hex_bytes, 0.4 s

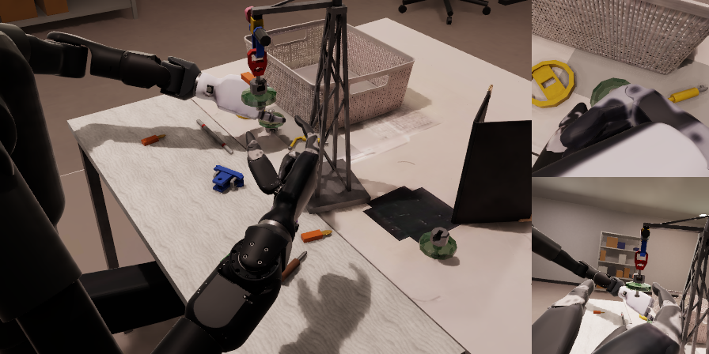R 6 430 727, -45 -36 82, 89 -14 43, 69, tips 6 79 173, 7 164 178, -12 101 122, -23 102 121, -37 101 123. L -5 626 1127, 46 73 50, 76 -3 -65, 74, tips 29 91 164, 30 183 167, 30 111 106, 50 114 101, 65 118 97. Camera 683, -1 58 82, 100 1 0

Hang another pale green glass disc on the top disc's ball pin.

8008008008008008002F680080080080080080080080080080080080080080080082E7E981E82283B8412A0800800800800800800800800800800800800800800800
